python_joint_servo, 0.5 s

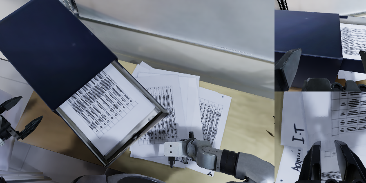R joints -91 -75 98 -50 45 52 19, 186 -119 62, 12 18 -98, 96 24 16, 19. L joints 58 70 94 11 -68 32 -79, 165 352 315, 84 -47 -26, -49 -87 1, 81. Camera 73 23 957, 30 7 -95, 21 -98 0
right.servo_j([-1.587, -1.303, 1.706, -0.873, 0.790, 0.915, 0.325])
right.gripper.move(0.019)
left.servo_j([1.015, 1.223, 1.634, 0.194, -1.187, 0.565, -1.378])
left.gripper.move(0.081)

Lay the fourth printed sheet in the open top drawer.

right.servo_j([-1.555, -1.294, 1.729, -0.938, 0.785, 0.947, 0.288])
right.gripper.move(0.018)
